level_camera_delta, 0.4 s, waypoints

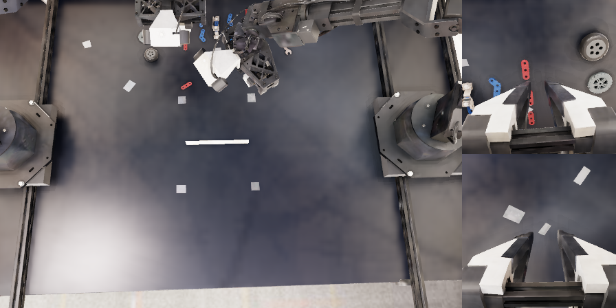R 39 737 384, -2 100 3, -54 -3 84, 26. L -127 739 492, 0 100 0, -100 0 -3, 15. Camera 785, 0 97 25, 100 0 0

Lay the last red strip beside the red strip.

R432497495500499501501 L462461514500499501512
